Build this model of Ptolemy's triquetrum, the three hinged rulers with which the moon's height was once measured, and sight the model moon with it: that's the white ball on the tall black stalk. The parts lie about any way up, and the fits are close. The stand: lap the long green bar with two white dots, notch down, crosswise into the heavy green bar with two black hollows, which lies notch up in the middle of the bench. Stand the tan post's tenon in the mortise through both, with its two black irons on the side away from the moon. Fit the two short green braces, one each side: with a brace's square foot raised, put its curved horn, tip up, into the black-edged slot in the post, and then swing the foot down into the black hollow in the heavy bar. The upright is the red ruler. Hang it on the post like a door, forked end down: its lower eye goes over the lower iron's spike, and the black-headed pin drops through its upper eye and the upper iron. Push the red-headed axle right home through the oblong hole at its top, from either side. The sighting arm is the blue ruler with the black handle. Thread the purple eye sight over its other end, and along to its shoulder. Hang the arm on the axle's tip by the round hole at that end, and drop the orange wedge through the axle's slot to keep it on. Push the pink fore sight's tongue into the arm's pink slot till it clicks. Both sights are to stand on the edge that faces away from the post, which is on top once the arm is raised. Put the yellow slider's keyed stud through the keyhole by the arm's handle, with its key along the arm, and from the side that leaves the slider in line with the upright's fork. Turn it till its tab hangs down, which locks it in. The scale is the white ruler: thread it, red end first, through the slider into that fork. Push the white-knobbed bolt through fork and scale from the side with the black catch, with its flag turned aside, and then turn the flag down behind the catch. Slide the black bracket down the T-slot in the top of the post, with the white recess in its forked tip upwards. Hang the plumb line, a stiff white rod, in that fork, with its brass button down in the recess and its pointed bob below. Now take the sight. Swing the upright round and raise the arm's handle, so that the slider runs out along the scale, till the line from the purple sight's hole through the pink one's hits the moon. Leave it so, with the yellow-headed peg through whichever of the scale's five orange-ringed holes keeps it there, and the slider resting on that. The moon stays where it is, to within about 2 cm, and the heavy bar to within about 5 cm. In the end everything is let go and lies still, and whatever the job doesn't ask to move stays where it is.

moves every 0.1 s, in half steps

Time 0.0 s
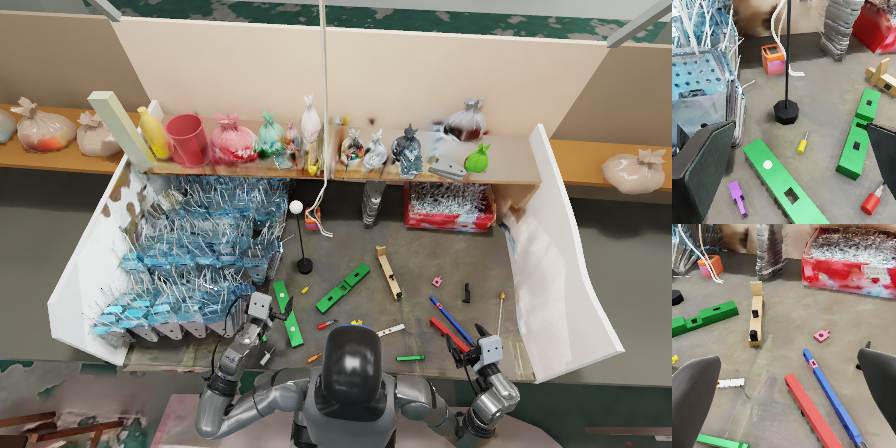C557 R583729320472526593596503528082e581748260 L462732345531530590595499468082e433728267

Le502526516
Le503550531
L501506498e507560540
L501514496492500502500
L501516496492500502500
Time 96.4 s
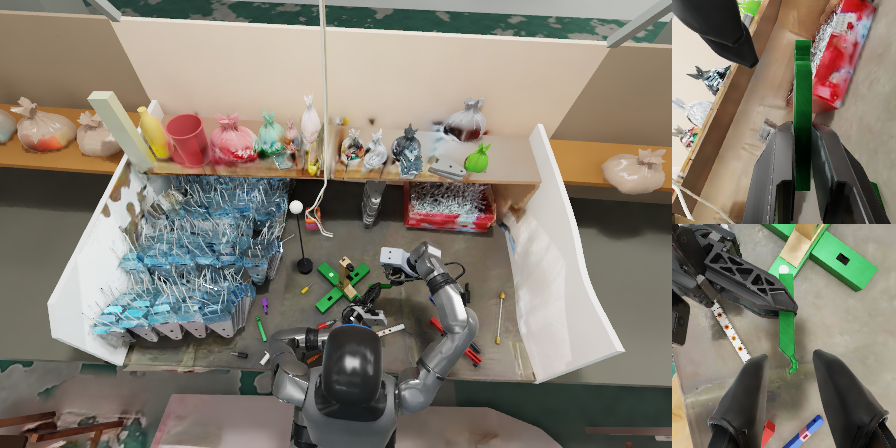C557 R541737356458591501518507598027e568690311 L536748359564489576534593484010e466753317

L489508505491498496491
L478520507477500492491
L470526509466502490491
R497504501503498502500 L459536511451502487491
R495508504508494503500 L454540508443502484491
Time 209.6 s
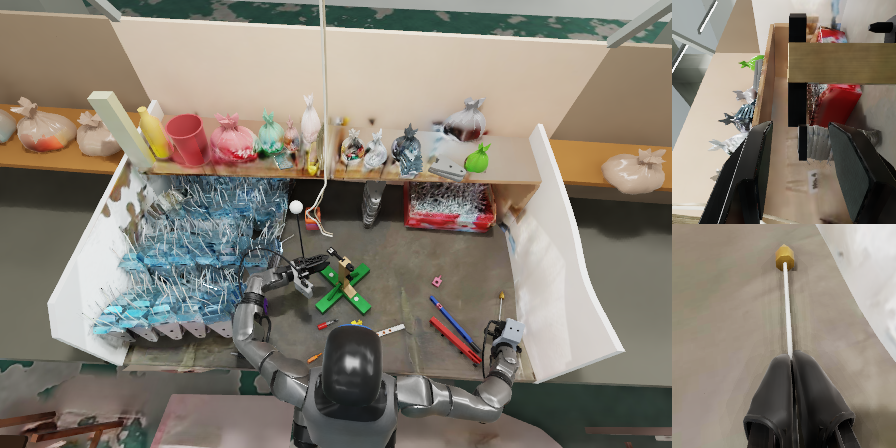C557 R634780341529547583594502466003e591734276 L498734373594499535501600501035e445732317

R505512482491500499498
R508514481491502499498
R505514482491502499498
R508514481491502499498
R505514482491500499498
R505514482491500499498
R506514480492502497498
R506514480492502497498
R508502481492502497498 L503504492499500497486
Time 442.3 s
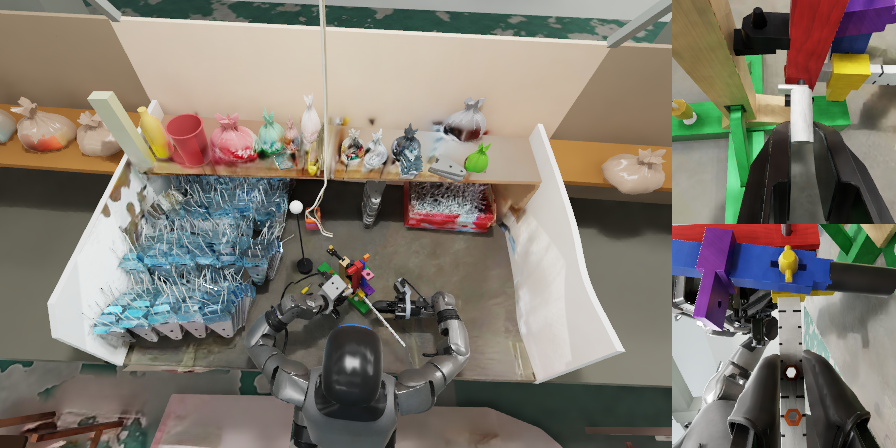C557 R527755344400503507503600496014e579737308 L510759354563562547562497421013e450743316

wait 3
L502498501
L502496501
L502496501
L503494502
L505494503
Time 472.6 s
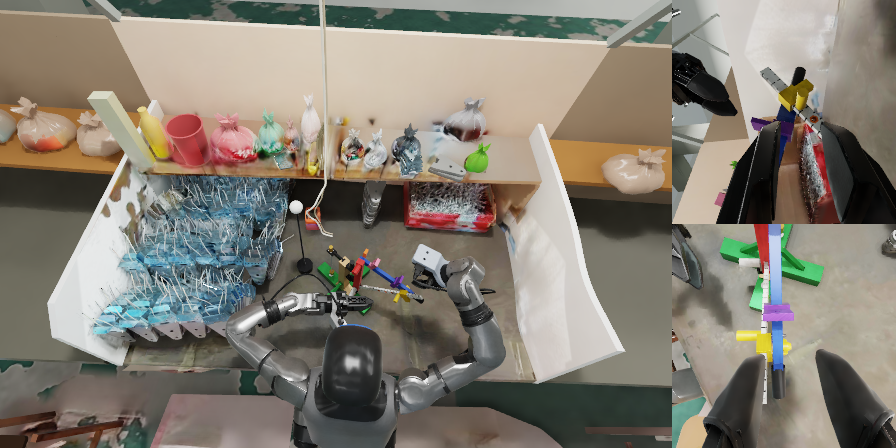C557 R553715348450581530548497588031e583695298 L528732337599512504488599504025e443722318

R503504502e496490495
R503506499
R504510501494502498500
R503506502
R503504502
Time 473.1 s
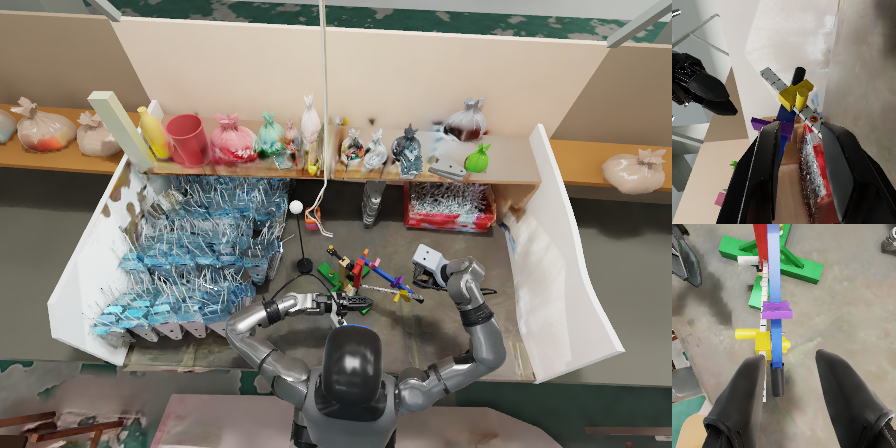C557 R553715348450581530548497588031e582694297 L528732337599512504488599504025e443722318

hold
hold
hold
hold
hold
hold
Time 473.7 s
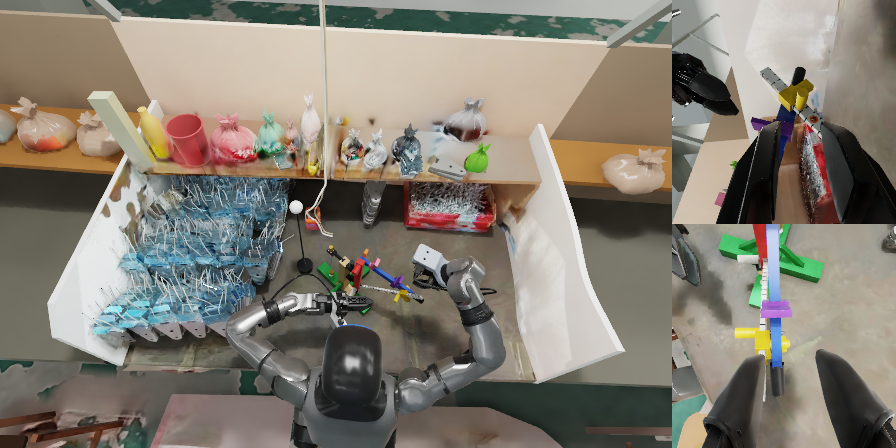C557 R553715348451582529548498588031e582694297 L528732337599512504488599504025e443722318

hold
hold
hold
hold
hold
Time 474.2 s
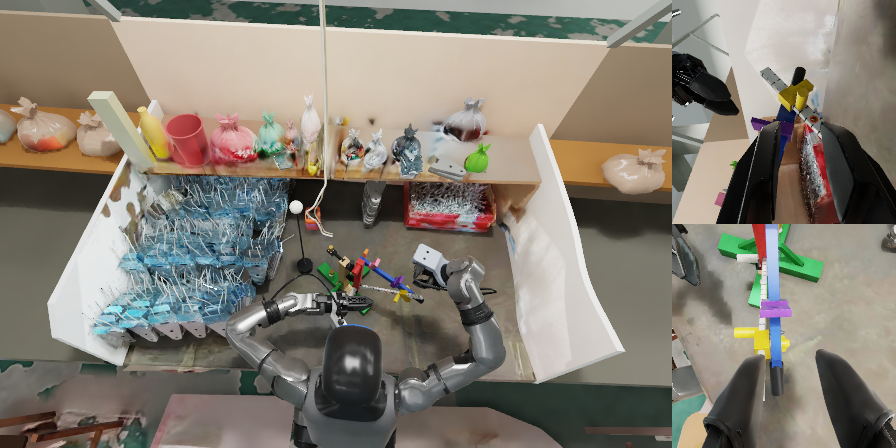C557 R553715348451582529548498588031e582694297 L528732337599512504488599504025e443722318

hold
hold
hold
hold
hold
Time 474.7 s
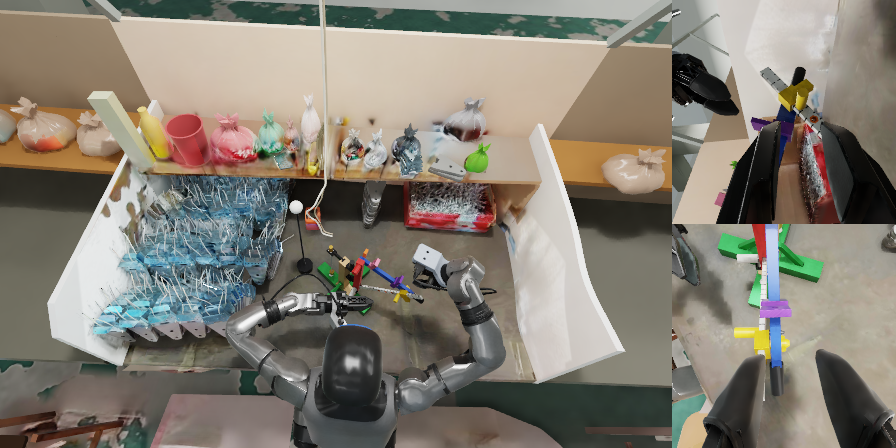C557 R553715348451582529548498588031e582694297 L528732337599512504488599504025e443722318

hold
hold
hold
hold
hold
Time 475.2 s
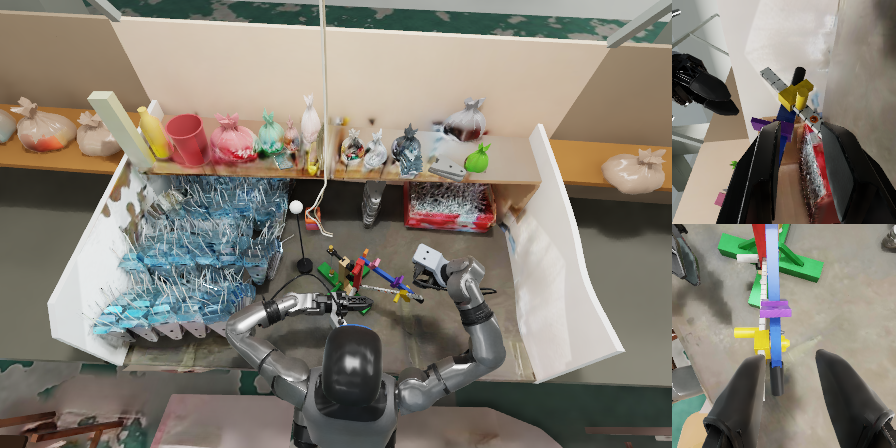C557 R553715348451582529548498588031e582694297 L528732337599512504488599504025e443722318

done
